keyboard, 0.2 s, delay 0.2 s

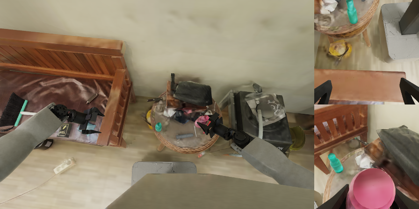R 243 805 227, -63 50 60, 69 0 73, 51. L -298 806 206, 65 76 -6, -9 0 -100, 89. Base. Head 0 68. Camera 1115, 0 93 37, 100 0 0

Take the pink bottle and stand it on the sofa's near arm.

R> a20 r4 s6 q5 x13 L> d27 r4 l4
